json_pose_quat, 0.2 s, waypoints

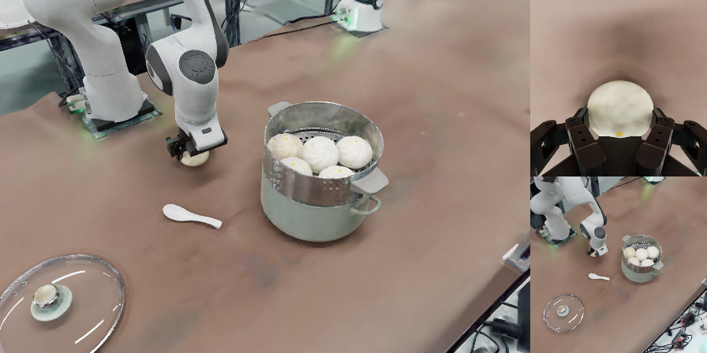R 302 85 23, -34 3 -94, -10 -99 0, 66. Camera 1017 -219 718, -55 42 -72, 59 80 1
{"arm": {"position": [0.302, 0.085, 0.023], "rotation": [0.009, -0.984, 0.051, 0.173], "gripper": 0.066}}

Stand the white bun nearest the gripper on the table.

{"arm": {"position": [0.303, 0.087, 0.025], "rotation": [0.009, -0.984, 0.051, 0.172], "gripper": 0.030}}
